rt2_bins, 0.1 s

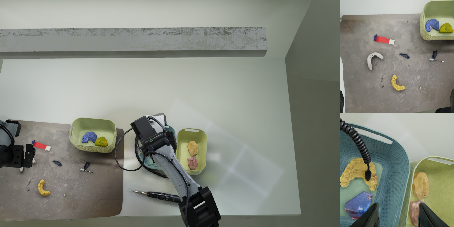R 420 -95 139, 48 -21 -85, 18 -93 33, 37. L 275 351 318, 49 -2 -87, -1 -100 1, 98. Camera -113 -159 1545, 41 4 -91, 10 -100 0

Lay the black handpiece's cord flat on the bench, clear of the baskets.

0 129 130 126 127 129 128 162 128 128 128 128 128 128 0
